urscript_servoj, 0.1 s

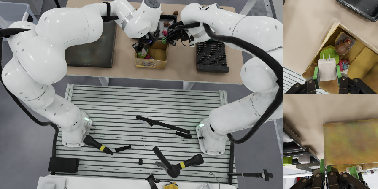R joints 15 -1 10 -136 61 140 74, 471 -95 93, 5 64 -77, -100 8 0, 4. L joints -25 6 -22 -118 6 119 -82, 386 30 99, 0 10 -100, 54 -84 -8, 33. Camera -203 7 988, 34 1 -94, 5 -100 0
servoj([0.2547, -0.0196, 0.1811, -2.3732, 1.0578, 2.4421, 1.2913]) # right
rq_move(244) # right
servoj([-0.4428, 0.1043, -0.3761, -2.0600, 0.1091, 2.0756, -1.4375]) # left
rq_move(151) # left

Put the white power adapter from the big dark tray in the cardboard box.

rq_move(255) # right
servoj([-0.4437, 0.1234, -0.3755, -2.0835, 0.1217, 2.1213, -1.4476]) # left
rq_move(205) # left
